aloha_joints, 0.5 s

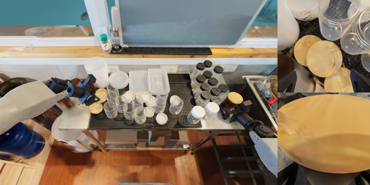R joints 16 -39 -2 87 -34 0 20, 552 -451 15, 90 29 -32, 30 -95 0, 82. L joints 47 70 -73 -98 52 31 22, 572 311 91, 37 -44 -82, -76 -65 0, 80. Torso joints -117. Base. Head 0 55. Camera 158 60 721, 57 1 -82, 1 -100 0
[0.816, 1.225, -1.269, -1.717, 0.909, 0.534, 0.384, 0.89, 0.277, -0.689, -0.027, 1.516, -0.589, -0.007, 0.347, 0.91, -0.117, 0.000, 0.000, 0.000, 0.000, 0.966]

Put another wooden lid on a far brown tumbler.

[0.802, 1.168, -1.284, -1.661, 0.893, 0.512, 0.371, 0.89, 0.401, -0.706, -0.112, 1.605, -0.613, -0.002, 0.347, 0.93, -0.117, 0.000, 0.000, 0.000, 0.000, 0.967]
